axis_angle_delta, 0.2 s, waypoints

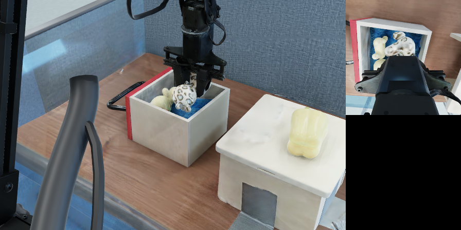R 359 39 103, 2 1 -100, 16 -99 -1, 26. Camera -100 -286 449, 64 51 -58, 62 -78 0

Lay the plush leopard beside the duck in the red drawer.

position: -0.2 0.4 -2.3; rotation: -0.28 0.13 0.95 1.4; gripper: 0.0
